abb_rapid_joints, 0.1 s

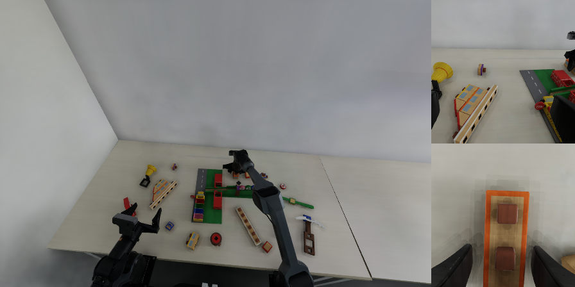R joints 22 150 -130 -5 62 19, 527 -100 24, 23 0 -97, 6 -100 1, 52. L joints -7 -1 -1 -6 17 1, 170 272 214, 97 -11 -20, -11 -99 1, 100. Camera -93 -7 906, 69 4 -72, 10 -99 3
T_ROB_R: MoveAbsJ [22.4,149.8,-130.1,-4.9,62.2,19.2], vmax, fine, tool0;
T_ROB_R: g_MoveTo 51.8;
T_ROB_L: MoveAbsJ [-7.2,-0.6,-0.6,-6.3,16.8,1.4], vmax, fine, tool0;
T_ROB_L: g_MoveTo 99.8;

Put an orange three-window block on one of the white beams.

T_ROB_R: MoveAbsJ [22.2,150.6,-130.2,-5.0,60.0,19.1], vmax, fine, tool0;
T_ROB_R: g_MoveTo 50.8;
